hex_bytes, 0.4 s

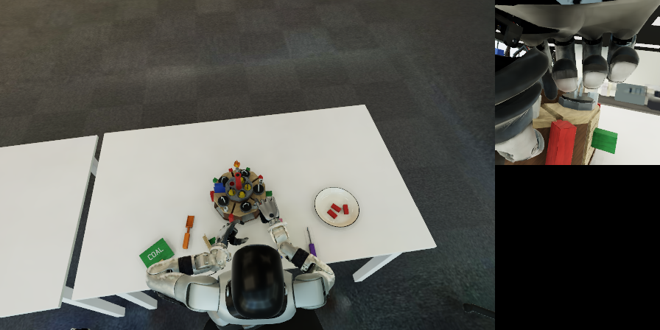R 29 1034 491, -21 82 53, 30 57 -76, 39, tips -14 -71 137, -15 -123 135, 2 -82 86, 16 -84 82, 28 -86 76. L -35 1009 378, 88 40 25, -27 -1 96, 50, tips 13 66 138, 10 129 135, 17 82 84, 30 83 78, 44 87 71. Camera 1121, -2 83 56, 100 2 0

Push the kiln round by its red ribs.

7F27F48658008008008808008008008008008008008008008008008008008008007F88088047F87FC8014D0800800800800800800800800800800800800800800800
